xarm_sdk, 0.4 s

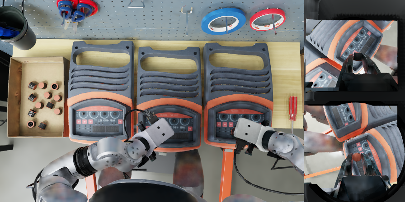R 147 -222 126, 16 50 -85, 95 -32 -1, 21. L 138 -3 127, 31 -40 -86, -79 -61 -1, 21. Camera 153 0 855, 10 2 -99, 3 -100 -2
right.set_servo_cartesian([146.9, -222.0, 126.0, -179.0, -31.8, 71.0])
right.set_gripper_position(215)
left.set_servo_cartesian([137.9, -2.7, 127.4, -179.6, -30.6, -52.7])
left.set_gripper_position(218)

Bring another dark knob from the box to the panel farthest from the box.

right.set_servo_cartesian([157.8, -200.6, 99.5, -179.6, -31.9, 71.4])
right.set_gripper_position(174)
left.set_servo_cartesian([140.3, -33.7, 104.1, -180.3, -31.5, -53.3])
left.set_gripper_position(169)
